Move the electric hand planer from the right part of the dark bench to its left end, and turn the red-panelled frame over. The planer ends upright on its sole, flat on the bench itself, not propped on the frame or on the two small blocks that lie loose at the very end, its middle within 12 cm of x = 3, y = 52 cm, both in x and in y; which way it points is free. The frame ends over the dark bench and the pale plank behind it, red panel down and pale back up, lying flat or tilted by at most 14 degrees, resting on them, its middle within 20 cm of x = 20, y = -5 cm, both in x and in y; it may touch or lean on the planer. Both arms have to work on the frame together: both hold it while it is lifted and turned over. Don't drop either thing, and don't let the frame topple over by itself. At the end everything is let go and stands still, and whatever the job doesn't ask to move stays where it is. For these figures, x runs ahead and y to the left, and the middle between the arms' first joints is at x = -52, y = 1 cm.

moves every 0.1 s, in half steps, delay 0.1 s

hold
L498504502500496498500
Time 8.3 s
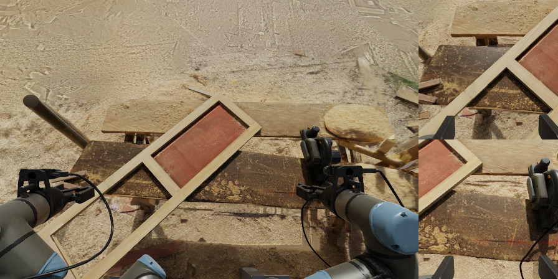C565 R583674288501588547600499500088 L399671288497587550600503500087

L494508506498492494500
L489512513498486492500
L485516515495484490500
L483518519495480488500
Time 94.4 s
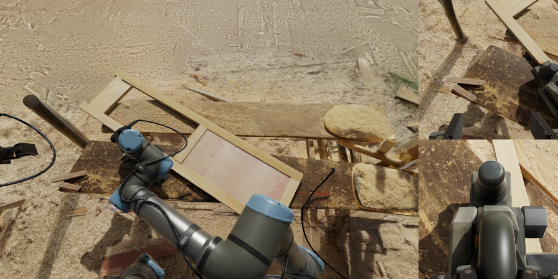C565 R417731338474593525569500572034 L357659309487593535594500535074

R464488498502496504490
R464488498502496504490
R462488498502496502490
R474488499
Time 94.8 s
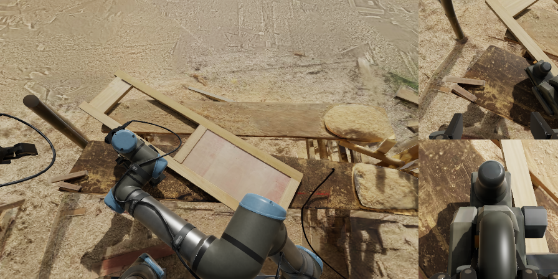C565 R411731337473593525568500574034 L357659309487593535594500535074

R474488499502496502490
R474486499
R464486498502496502490
R464488496500496502490
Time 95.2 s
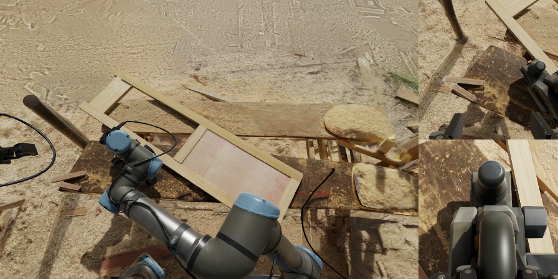C565 R406731337473593524566500575034 L357659309487593535594500535074

R464488498
R464488498500496504490
R464488498
R466488498502496502490
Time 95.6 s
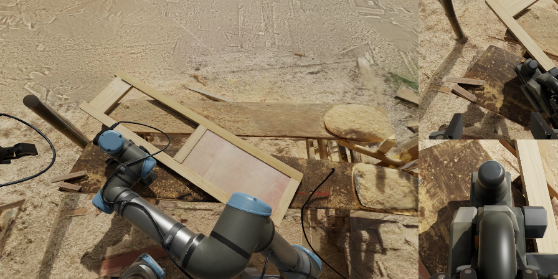C565 R400731336472593523565500576034 L357659309487593535594500535074

R476488497
R474486499502496502490
R472486500
R464486498502496502490
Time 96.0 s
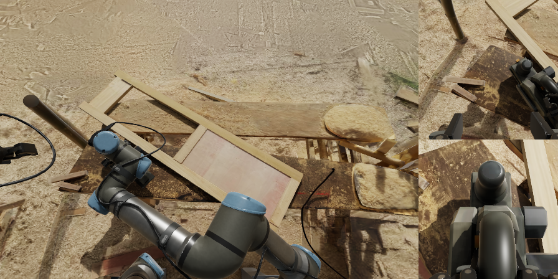C565 R396732336472593523563500578034 L357659309487593535594500535074

R464486496502496502490
R464486498
R464486498500496504490
R464486496
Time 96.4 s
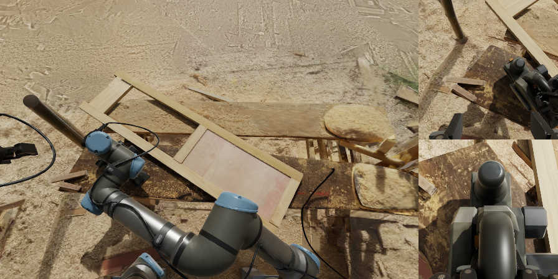C565 R389732335472593523561500579034 L357659309487593535594500535074

R466488496500496502490
R476486497
R478494499502496502490
R478500499
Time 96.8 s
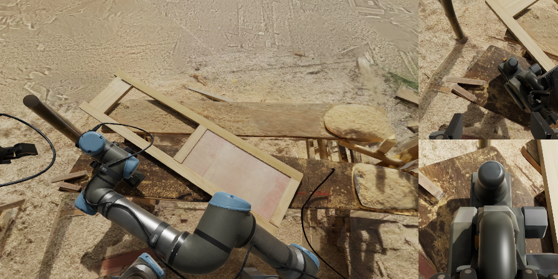C565 R384732334471593522560500580034 L357659309487593535594500535074

R470506500
R470504498502498504490
R474502499
R482496501502496502490
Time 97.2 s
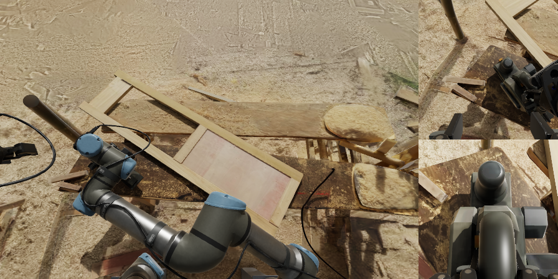C565 R380735333471593521559500581034 L357659309487593535594500535074

R484496503
R488500501
R488504501
R486500501
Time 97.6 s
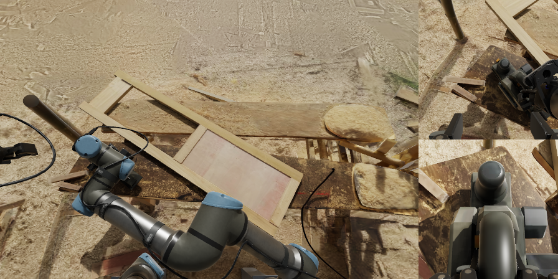C565 R378738333471593521557499582034 L357659309487593535594500535074

R490496503
R492494500
R496494502
R496498502
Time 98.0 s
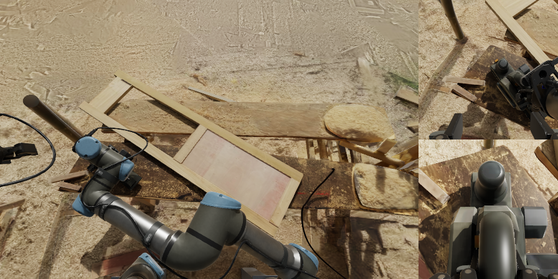C565 R377740333471593521557499582034 L357659309487593535594500535074

R496496502
R496496502
R498494502
R496492502
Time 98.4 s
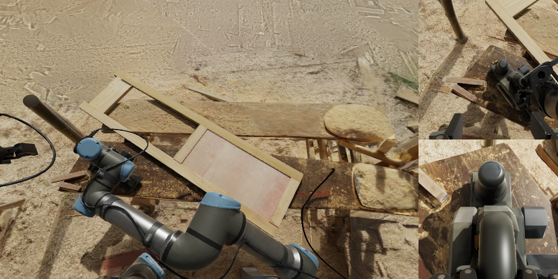C565 R377742333471593521557499582034 L357659309487593535594500535074

R498494502
R496492502
R498494502
R496492502
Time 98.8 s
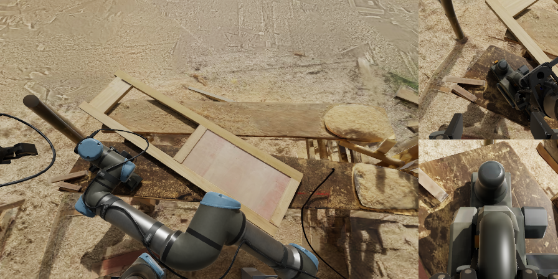C565 R377743333471593521557499582034 L357659309487593535594500535074

R496492502
R496490502
R496490502
R496492502
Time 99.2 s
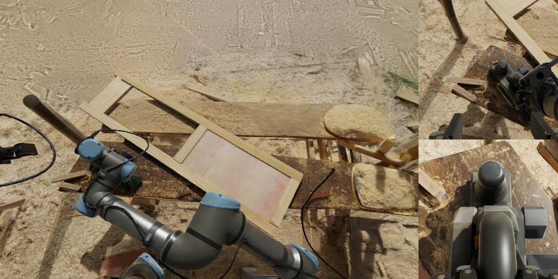C565 R377744333471593521557499582034 L357659309487593535594500535074

R496492502
R496492502
R496492502
R498494502
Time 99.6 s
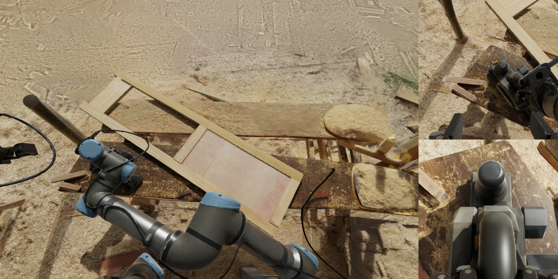C565 R377745333471593521557499582034 L357659309487593535594500535074

R498492502
R498494502
R498492502
R498494502
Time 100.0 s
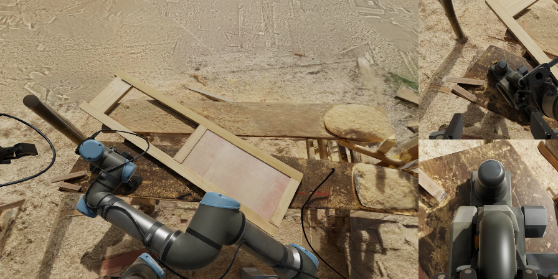C565 R377745333470593521557499582034 L357659309487593535594500535074

R498496502
R498496500
R498496500
R500496500
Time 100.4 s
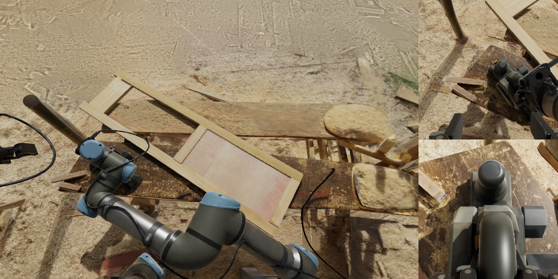C565 R377745333470593522557500582034 L357659309487593535594500535074

R500496500
R500496500
R500496500
R500496500
R500496500
R500496500
R500496500500500502528
R500496500500500502528
R500496500500500500528
R502496500500500500521
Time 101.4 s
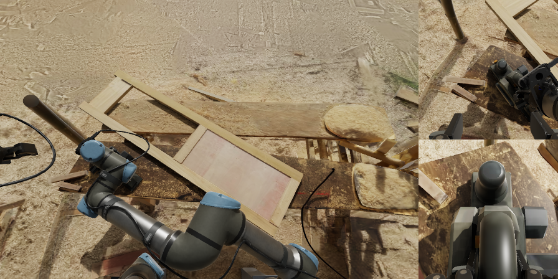C565 R377745333469593522557500582046 L357659309487593535594500535074

R500496500500500500509
hold
R500494500
hold
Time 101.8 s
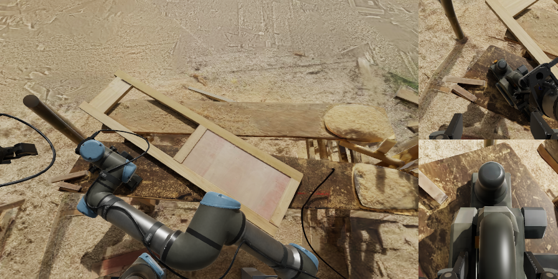C565 R376745333469593522557500582062 L357659309487593535594500535074

hold
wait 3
R504490498500500500513
R506482498500500500513
R512462493500500500525
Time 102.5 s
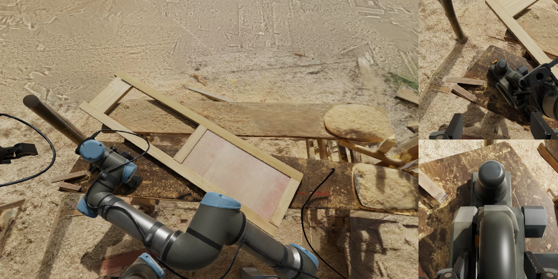C565 R377744333469593522557500582067 L357659309487593535594500535074

R515448489500500500514
R525422483500500500513
R529410478
R531404478
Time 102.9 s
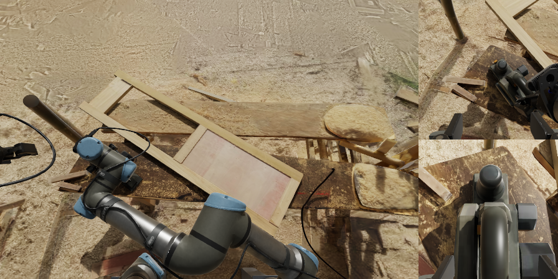C565 R380734331470593521557500582087 L357659309487593535594500535074

R529408478
R521430483
R515448487
R508476496
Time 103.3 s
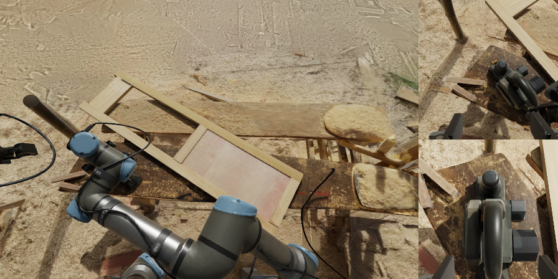C565 R385719327470593521557500582087 L357659309487593535594500535074

R504486498
hold
hold
hold
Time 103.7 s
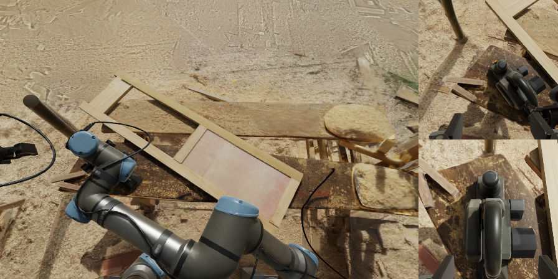C565 R386717327470593521557500582087 L357659309487593535594500535074

hold
hold
hold
hold
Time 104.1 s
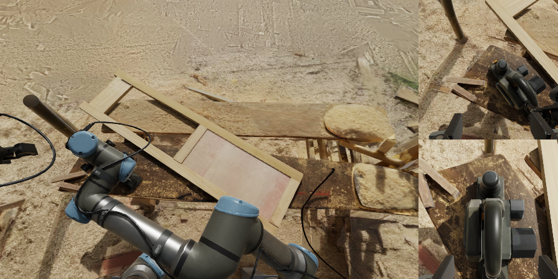C565 R386717327470593522557500582087 L357659309487593535594500535074

hold
hold
hold
hold
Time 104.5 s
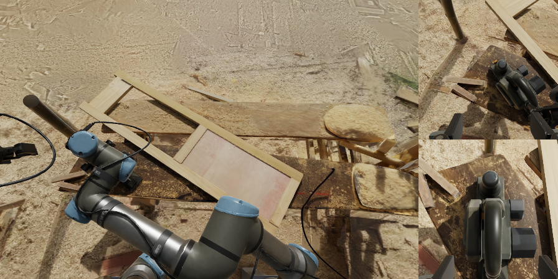C565 R386717327470593522557500582087 L357659309487593535594500535074

hold
hold
hold
hold
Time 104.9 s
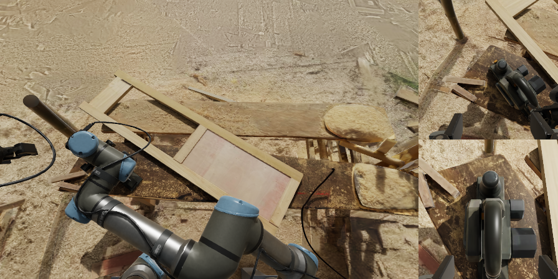C565 R386717327470593522557500582087 L357659309487593535594500535074

done
